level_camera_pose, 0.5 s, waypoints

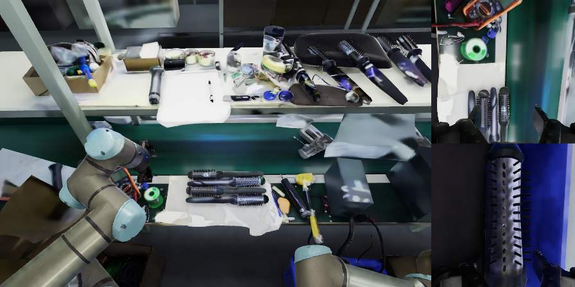R 583 1435 306, 4 71 70, 3 -71 71, 65. L -239 650 479, 10 88 45, -1 -46 89, 68. Camera 997, -2 74 67, 100 2 0
R646859326504571570503429571065 L440663370510588545499454589068

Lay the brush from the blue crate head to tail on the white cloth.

R646859326504571571503429571015 L440663370510589545499455589068
